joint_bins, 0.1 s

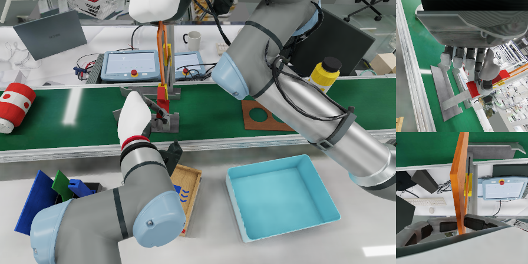R joints 61 -27 86 -45 -245 22, 723 62 502, 48 -11 -87, 7 99 -8, 3, tips -25 111 199, -22 129 203, -33 93 138, -54 91 136, -77 93 132. L joints -15 -134 -124 -49 330 160, 586 71 332, 63 -59 -50, 69 73 0, 0, tips 4 121 187, 7 136 191, 21 107 130, 41 110 127, 63 116 119. Camera 182 11 825, 56 -6 -83, -4 -100 5

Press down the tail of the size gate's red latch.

127 128 128 129 127 128 0 128 128 128 128 128 128 128 128 128 128 128 128 128 128 128 128 128 128 128 128 128 0 128 128 128 128 128 128 128 128 128 128 128 128 128 128 128
